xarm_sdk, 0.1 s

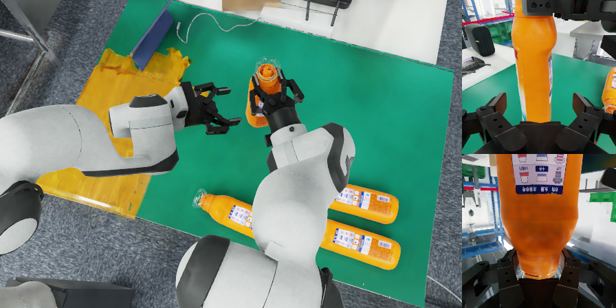R 688 -240 331, 87 49 1, -49 87 -1, 50. L 638 -164 230, 49 -81 -32, -86 -52 -2, 85. Camera 169 -266 1223, 32 7 -95, 23 -97 0
right.set_servo_cartesian([688.2, -240.1, 331.1, -55.1, 89.3, -25.5])
right.set_gripper_position(502)
left.set_servo_cartesian([638.0, -163.7, 230.4, -177.3, -71.0, -61.4])
left.set_gripper_position(850)

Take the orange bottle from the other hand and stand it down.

right.set_servo_cartesian([688.2, -240.2, 331.0, -59.2, 89.2, -29.6])
right.set_gripper_position(102)
left.set_servo_cartesian([674.6, -205.2, 202.9, -178.2, -70.6, -62.5])
